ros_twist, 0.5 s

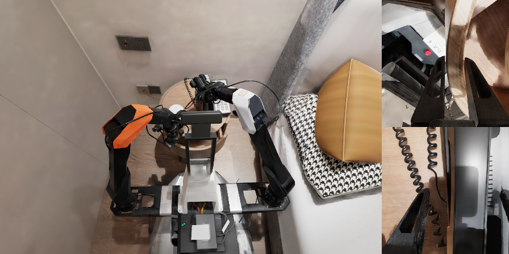R 468 -52 202, 61 -3 -79, -6 -100 0, 70. L 231 110 141, 4 -1 -100, 79 -61 4, 19. Camera -133 28 992, 47 0 -88, -3 -100 -2

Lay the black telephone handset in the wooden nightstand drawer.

right_twist: {linear: {x: 0.000, y: 0.003, z: -0.004}, angular: {x: 0.00, y: 0.00, z: 0.00}}
right_gripper: {position: 0.030}
left_twist: {linear: {x: -0.116, y: -0.001, z: -0.001}, angular: {x: -0.01, y: 0.00, z: 0.00}}
left_gripper: {position: 0.000}
